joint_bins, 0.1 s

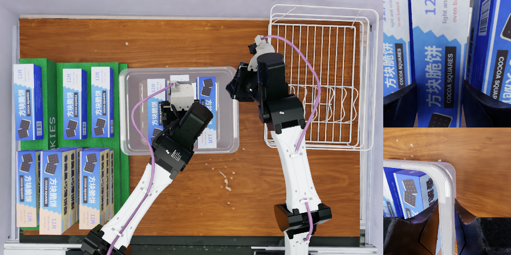R joints 14 149 148 -56 -17 22, 561 -110 109, 44 39 -81, 3 -90 -42, 17. L joints -35 136 122 -50 -21 -32, 472 37 88, 55 5 -83, 6 -100 -2, 51. Camera 452 8 971, -2 0 -100, 2 -100 0

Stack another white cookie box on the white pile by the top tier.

128 128 128 128 128 128 0 130 127 135 118 129 129 31
